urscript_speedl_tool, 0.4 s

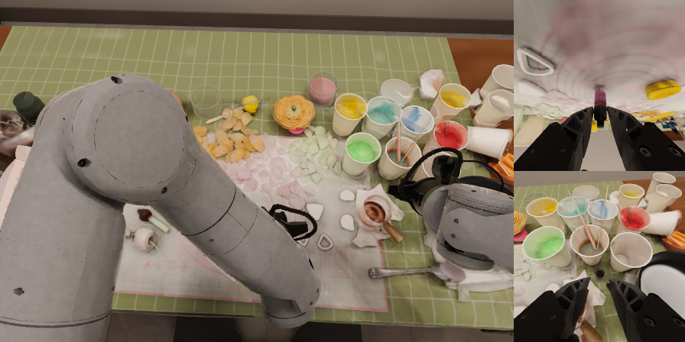R 323 651 273, 14 81 57, 97 -1 -23, 32. L 12 700 237, -12 74 66, -99 0 -17, 20. Camera 748, 0 90 44, 100 0 0

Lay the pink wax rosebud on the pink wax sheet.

speedl(in_tool([0.000, 0.000, 0.000, 0.00, 0.00, 0.00]), a=5) # right
rq_move(149) # right
speedl(in_tool([0.002, 0.001, 0.000, 0.00, 0.01, 0.00]), a=5) # left
rq_move(147) # left
